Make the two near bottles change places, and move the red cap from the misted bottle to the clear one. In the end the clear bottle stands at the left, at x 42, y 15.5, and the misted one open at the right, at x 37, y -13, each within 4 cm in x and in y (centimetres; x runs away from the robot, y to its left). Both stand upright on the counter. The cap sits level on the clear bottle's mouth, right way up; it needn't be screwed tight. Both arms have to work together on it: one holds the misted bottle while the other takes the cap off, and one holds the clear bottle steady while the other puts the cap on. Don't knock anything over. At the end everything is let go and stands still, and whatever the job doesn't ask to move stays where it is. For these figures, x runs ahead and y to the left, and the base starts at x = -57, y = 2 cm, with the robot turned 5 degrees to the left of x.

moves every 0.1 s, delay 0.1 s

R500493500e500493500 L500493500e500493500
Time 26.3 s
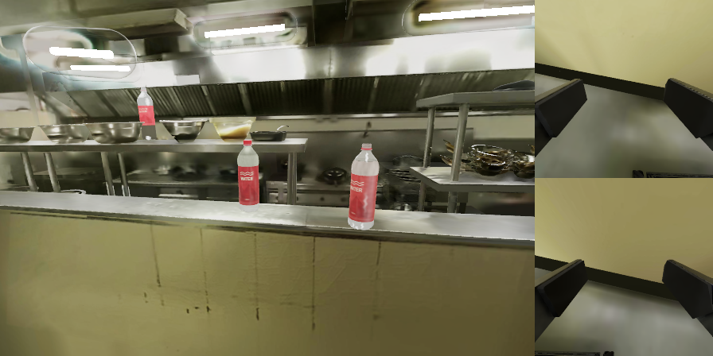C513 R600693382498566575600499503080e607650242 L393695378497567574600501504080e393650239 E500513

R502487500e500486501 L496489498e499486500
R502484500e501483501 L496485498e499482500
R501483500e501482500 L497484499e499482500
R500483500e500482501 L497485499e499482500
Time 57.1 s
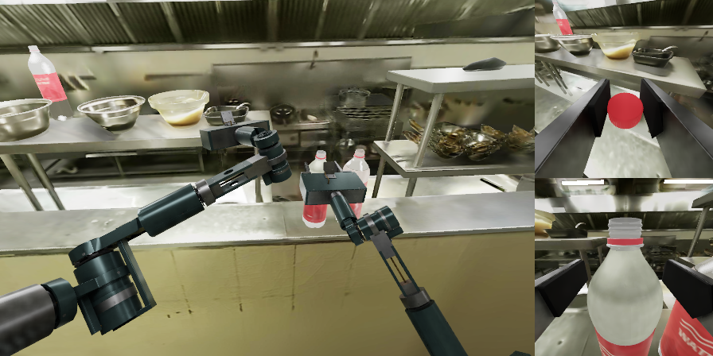C532 R542594419494499600600501506080e592638286 L469569424455527585589500546029e435583321 E500531

R506498461e501515474
R519500468500504500500
R533500478500507501500
R544500488500510500500
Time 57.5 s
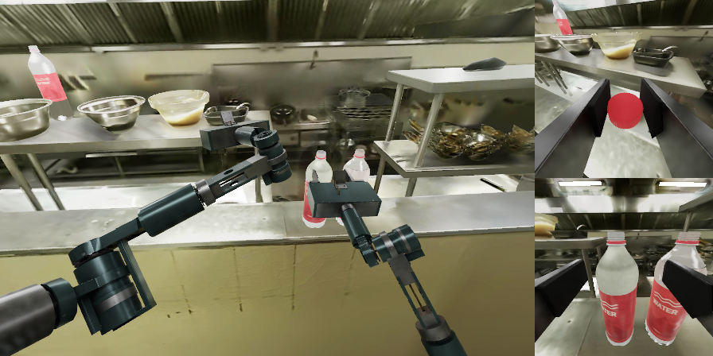C532 R548593404499500600600501501080e593643277 L469569424455527585589500546029e435583321 E500531

R552500495500512500500
R539499498500509500500
R525499499500506500500
R512500499
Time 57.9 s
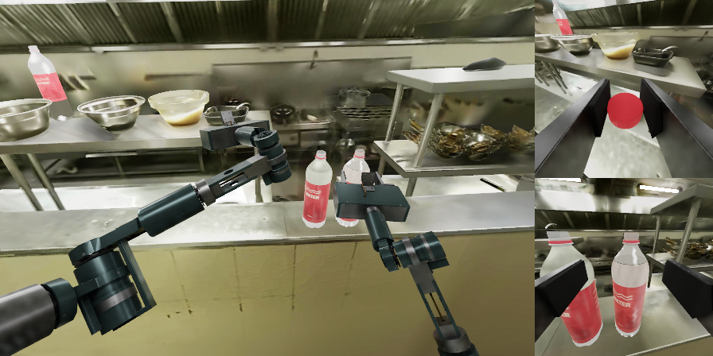C532 R566593402513500599599500487080e595645273 L469569424455527585589500546029e435583321 E500531

R503500500
hold
hold
R502499506
R503499512
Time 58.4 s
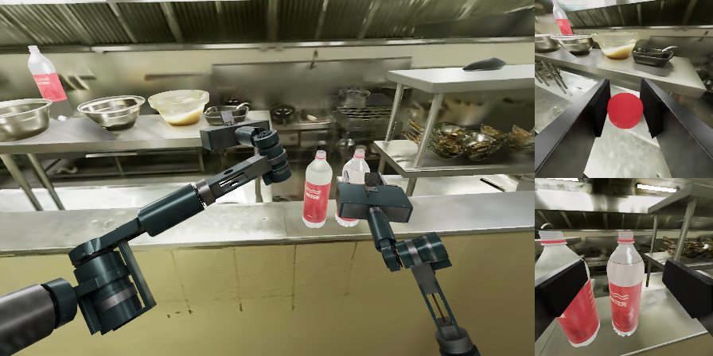C532 R568593402515500599599500485080e595645273 L469569424455527585589500546029e435583321 E500531

R506500524500499500500
R507500533
R508500536
R507502536
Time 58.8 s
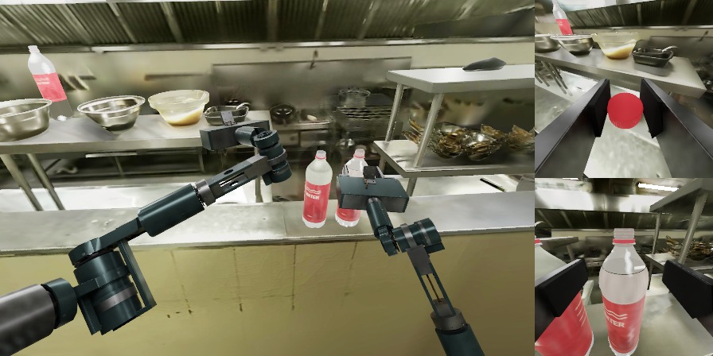C532 R570594413514500599599500486080e597642279 L469569424455527585589500546029e435583321 E500531

R505508527
R503513519
R502517510
R501519503
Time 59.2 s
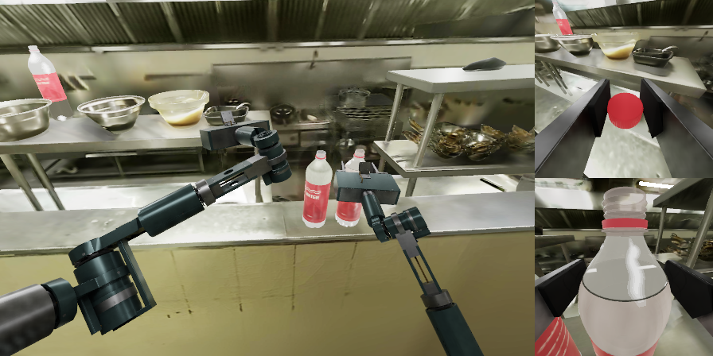C532 R572598424513500599599500487080e597639284 L469569424455527585589500546029e435583321 E500531

R501515501
R501510501
R501504501500500499482
R500501500500500499482
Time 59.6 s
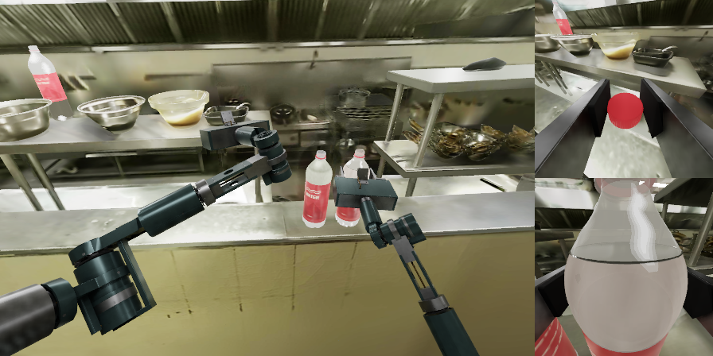C532 R572603425513499599599500487079e596640283 L469569424455527585589500546029e435583321 E500531

R500500500500500500485
R500500500500500500485
R500500500500500500485
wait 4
R501496500
R501492500
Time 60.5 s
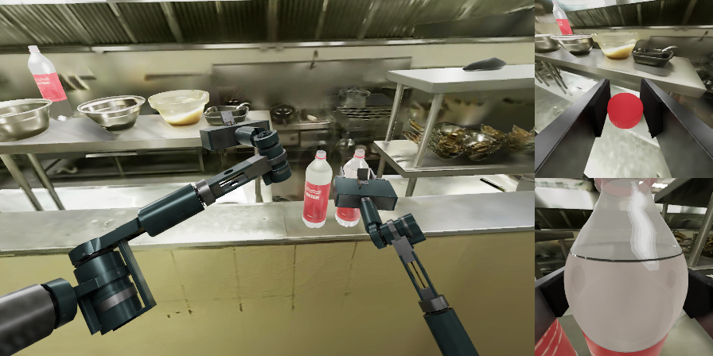C532 R572603425513499599599500487078e596640283 L469569424455527585589500546029e435583321 E500531

R498486493
R495483486500501500490
R491486473
R486488461
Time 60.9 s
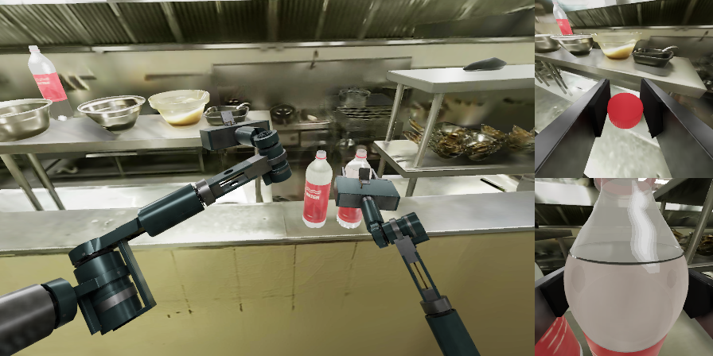C532 R572601420515502599599500485078e596641281 L469569424455527585589500546029e435583321 E500531

R482493459500498500490
R479494460500497500490
R470495466500493500490
R462497473500488501490
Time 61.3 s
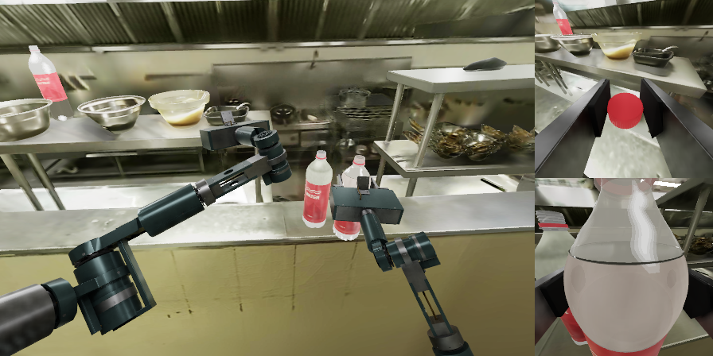C532 R563598403511502599599499489078e595645273 L469569424455527585589500546029e435583321 E500531

R459498479501487501490
R456498483501486500490
R454498492500487500490
R455497500501488500490
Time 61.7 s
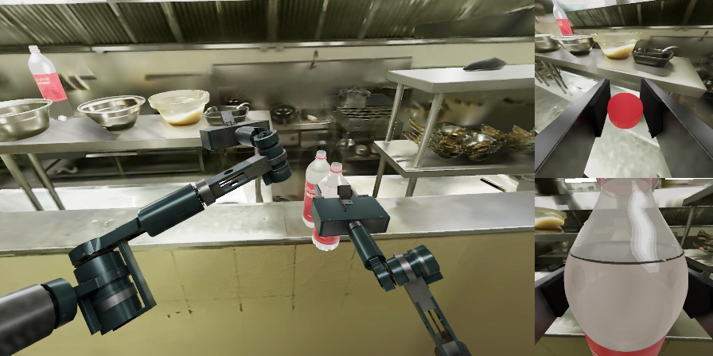C532 R544598395490503599600501510078e598646271 L469569424455527585589500546029e435583321 E500531

R454496507501488500490
R453497512501488499490
R453497515501488499490
R454496516500488500490
